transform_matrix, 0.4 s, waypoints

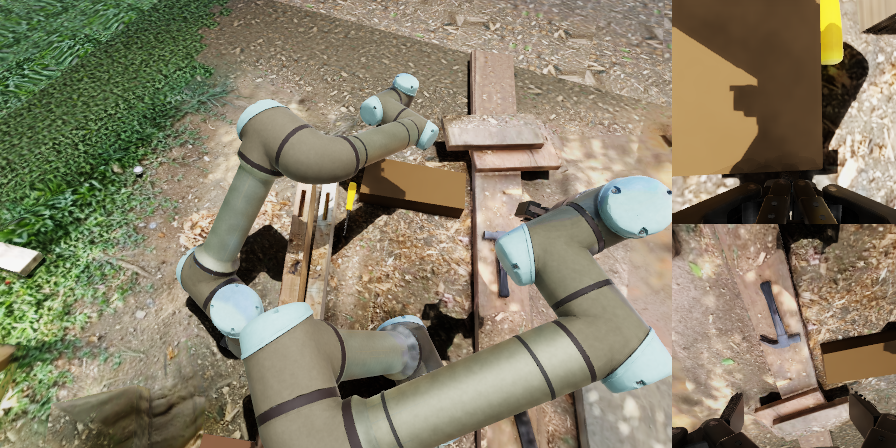R 376 -303 431, 49 1 -87, -2 100 0, 87. L 720 179 50, -12 18 -97, -19 96 21, 0. Camera -155 -88 1074, 47 23 -85, 43 -90 0
right matrix: -0.871 -0.018 0.490 0.376 -0.018 1.000 0.005 -0.303 -0.490 -0.004 -0.872 0.431; gripper: 0.087
left matrix: -0.973 -0.193 -0.124 0.720 -0.213 0.959 0.185 0.179 0.083 0.206 -0.975 0.050; gripper: 0.000

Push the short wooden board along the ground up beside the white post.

right gripper: 0.088
left matrix: -0.957 -0.255 -0.136 0.696 -0.277 0.944 0.180 0.183 0.083 0.211 -0.974 0.059
